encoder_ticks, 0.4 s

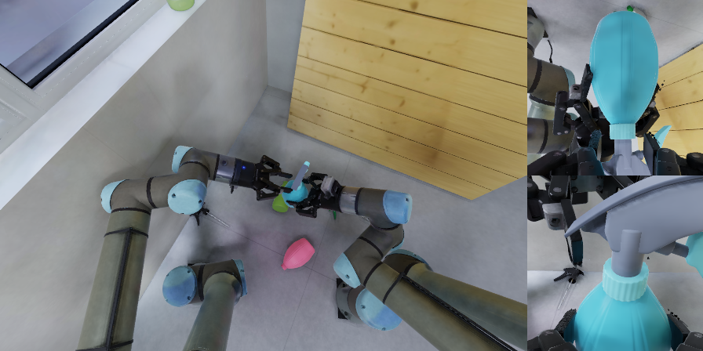R joints -44 -64 -146 -6 110 -193, 317 -36 287, 29 79 -55, 94 -34 1, 81. L joints -77 -63 -123 -112 24 120, 314 -11 365, 2 -93 -37, 100 2 0, 43. Camera 59 15 965, 41 7 -91, 9 -99 -4
1550,1320,382,1982,3299,-150,81,1167,1329,653,777,2325,3411,43

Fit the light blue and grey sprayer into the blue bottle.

1550,1320,382,1982,3299,-150,42,1192,1333,685,700,2340,3460,87
